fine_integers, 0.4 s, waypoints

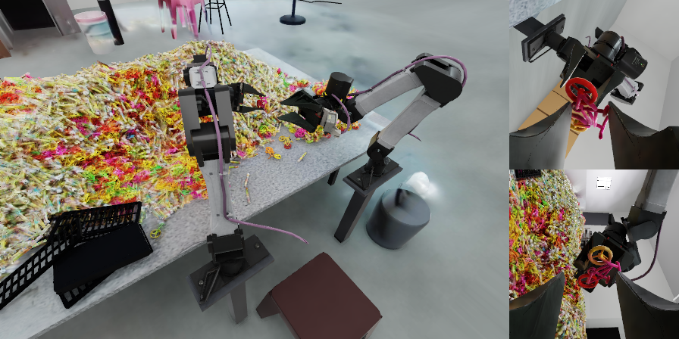R 232 -44 255, 1 100 5, -8 -5 100, 53. L 297 5 273, -17 -90 -41, 34 -44 83, 37. Camera -263 416 686, 57 -40 -72, -57 -82 0
23165,-4351,25458,-764,21198,22308,5285,29675,521,27293,19953,2490,-3973,3708

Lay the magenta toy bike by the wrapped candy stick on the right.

23838,-4305,26717,-573,20811,22294,5362,29675,521,27293,19953,2485,-3966,3118
